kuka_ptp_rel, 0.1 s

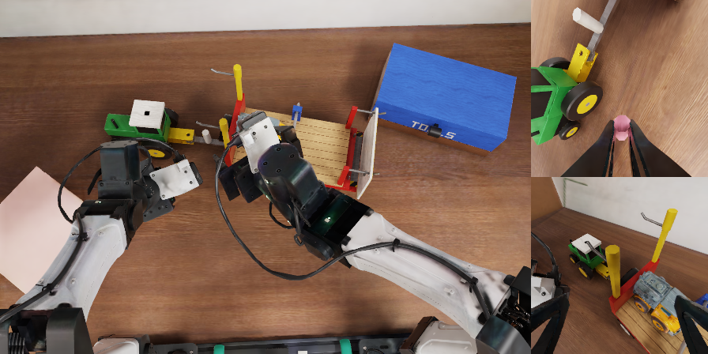R joints 47 86 54 5 13 6, 343 52 220, 76 48 -44, 53 -85 -1, 98. L joints -2 82 39 -13 8 66, 338 216 84, 55 -15 -82, -80 -39 -46, 13. Camera 23 28 898, 36 -2 -93, -4 -100 0

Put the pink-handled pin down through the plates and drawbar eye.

R: PTP_REL {A1 1.30, A2 0.61, A3 -2.18, A4 3.74, A5 1.32, A6 0.32}
R: GRIP(99.5)
L: PTP_REL {A1 0.71, A2 -0.43, A3 -1.11, A4 2.46, A5 1.04, A6 -3.42}
L: GRIP(6.4)
